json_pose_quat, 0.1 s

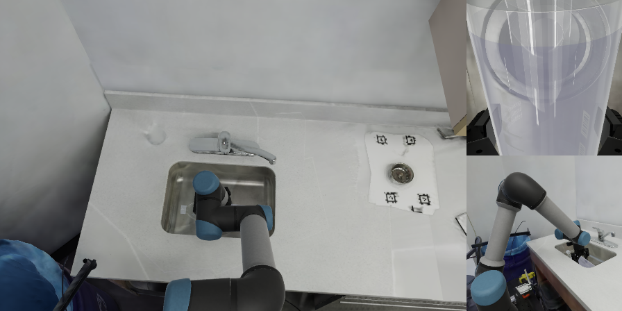R 568 88 -85, -2 -23 -97, 100 -7 0, 68. Camera 131 75 1252, 45 0 -89, 0 -100 0
{"arm": {"position": [0.568, 0.088, -0.085], "rotation": [0.079, 0.726, 0.677, -0.088], "gripper": 0.068}}

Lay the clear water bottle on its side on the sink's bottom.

{"arm": {"position": [0.570, 0.090, -0.101], "rotation": [0.108, 0.721, 0.673, -0.121], "gripper": 0.028}}
